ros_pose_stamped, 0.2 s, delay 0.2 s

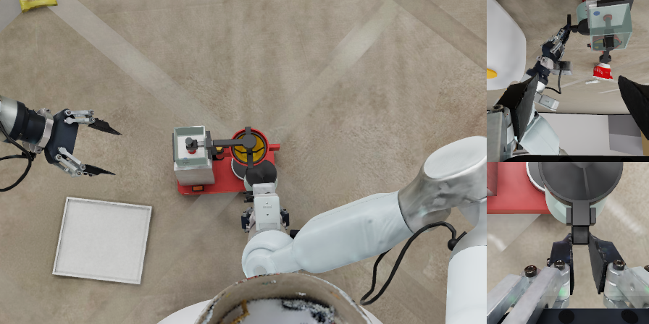R 360 -47 83, 49 -4 -87, -5 -100 1, 14. L 431 214 324, -19 -74 -64, 97 -25 0, 69. Camera 102 24 1435, 25 -3 -97, -11 -99 0
right_pose: {position: {x: 0.3602, y: -0.0466, z: 0.0826}, orientation: {x: 0.966, y: -0.023, z: 0.256, w: 0.013}}
right_gripper: {position: 0.0140}
left_pose: {position: {x: 0.4312, y: 0.2141, z: 0.3240}, orientation: {x: 0.716, y: 0.554, z: -0.334, w: 0.261}}
left_gripper: {position: 0.0695}

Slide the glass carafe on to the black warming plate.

right_pose: {position: {x: 0.3796, y: -0.0370, z: 0.0816}, orientation: {x: 0.966, y: -0.023, z: 0.258, w: 0.011}}
right_gripper: {position: 0.0000}
left_gripper: {position: 0.0702}
